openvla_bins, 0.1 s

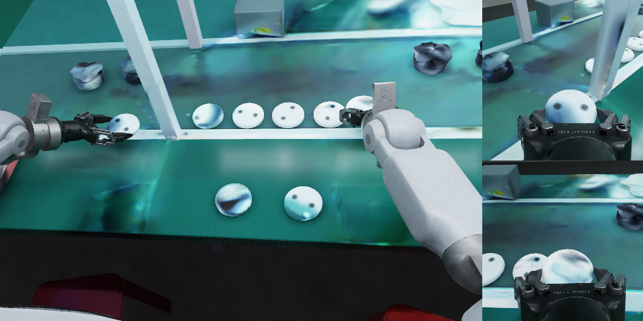R 300 -124 1039, 11 -27 96, 99 -3 -12, 85. L -309 -88 1102, 63 -13 76, 70 52 -49, 84. Camera 855, -12 -59 -80

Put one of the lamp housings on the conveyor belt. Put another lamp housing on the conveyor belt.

135 126 137 129 128 128 164 139 115 140 129 128 129 166
